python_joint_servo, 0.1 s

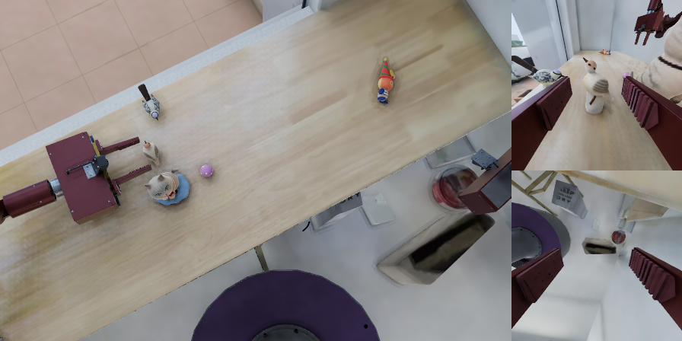R joints 156 -39 -113 -116 76 128 11, 335 -407 82, 4 -1 -100, 55 -83 4, 73. L joints 55 59 -68 -84 -115 58 82, 483 247 49, 29 -95 -13, -96 -29 2, 55. Camera 224 45 1044, 19 -3 -98, -13 -99 0
right.servo_j([2.730, -0.673, -1.973, -2.026, 1.334, 2.226, 0.191])
right.gripper.move(0.073)
left.servo_j([0.956, 1.030, -1.188, -1.472, -2.005, 1.014, 1.438])
left.gripper.move(0.055)

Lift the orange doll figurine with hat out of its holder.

right.servo_j([2.804, -0.802, -2.047, -2.010, 1.141, 2.230, 0.404])
right.gripper.move(0.071)
left.servo_j([0.943, 0.957, -1.198, -1.559, -2.007, 1.024, 1.350])
